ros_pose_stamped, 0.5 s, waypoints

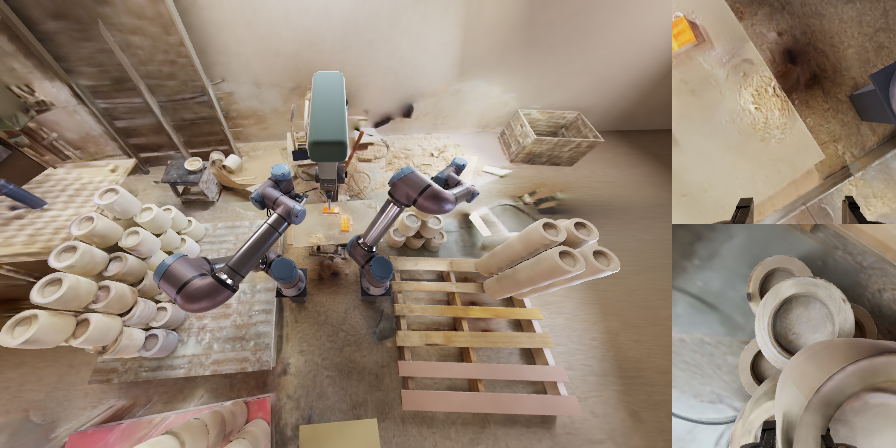R 513 -671 410, 1 0 -100, -50 87 0, 29. L 274 201 597, 0 0 -100, -88 48 0, 61. Camera -340 -8 1534, 51 -1 -86, -1 -100 0
right_pose: {position: {x: 0.5131, y: -0.6706, z: 0.4097}, orientation: {x: -0.260, y: 0.966, z: -0.001, w: 0.002}}
right_gripper: {position: 0.0286}
left_pose: {position: {x: 0.2737, y: 0.2007, z: 0.5966}, orientation: {x: -0.511, y: 0.860, z: 0.001, w: 0.000}}
left_gripper: {position: 0.0605}

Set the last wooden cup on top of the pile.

right_pose: {position: {x: 0.5115, y: -0.6731, z: 0.4039}, orientation: {x: -0.259, y: 0.966, z: 0.002, w: 0.002}}
right_gripper: {position: 0.0001}
left_pose: {position: {x: 0.2737, y: 0.2006, z: 0.5965}, orientation: {x: -0.511, y: 0.860, z: 0.001, w: 0.000}}
left_gripper: {position: 0.0600}
